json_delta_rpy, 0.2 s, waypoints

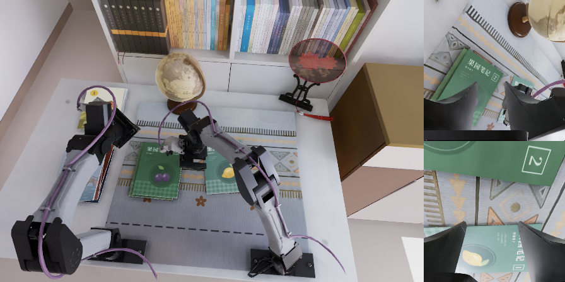R 347 35 39, -2 30 -95, 99 13 2, 80. L 356 254 203, 74 -1 -68, 48 -71 53, 42. Camera -100 -35 966, 50 2 -87, 7 -100 2

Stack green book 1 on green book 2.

{"right": {"position": {"x": -7.2, "y": -1.4, "z": -18.6}, "rotation": {"roll": -0.5, "pitch": 1.1, "yaw": 1.1}}, "left": {"rotation": {"roll": -0.1, "pitch": 0.3, "yaw": 0.1}, "grip": 0.49}}
